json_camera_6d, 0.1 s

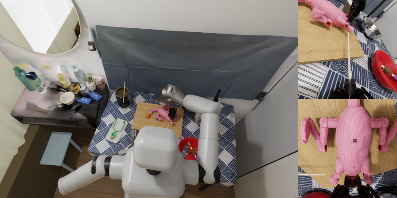R 183 135 1319, 19 67 72, 61 -65 45, 15. L 42 301 1231, 77 -23 59, 62 4 -79, 4. Camera 1243, 0 -56 -83
{"right": {"position": [0.183, 0.135, 1.319], "rotation": [-0.771, -0.349, 0.532, 0.608, -0.653, 0.452], "gripper": 0.015}, "left": {"position": [0.042, 0.301, 1.231], "rotation": [-0.155, -0.973, -0.169, 0.615, 0.039, -0.787], "gripper": 0.004}}

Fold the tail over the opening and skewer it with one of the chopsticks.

{"right": {"position": [0.186, 0.133, 1.320], "rotation": [-0.770, -0.349, 0.535, 0.608, -0.658, 0.445], "gripper": 0.000}, "left": {"position": [0.042, 0.293, 1.233], "rotation": [-0.156, -0.973, -0.172, 0.616, 0.040, -0.787], "gripper": 0.000}}
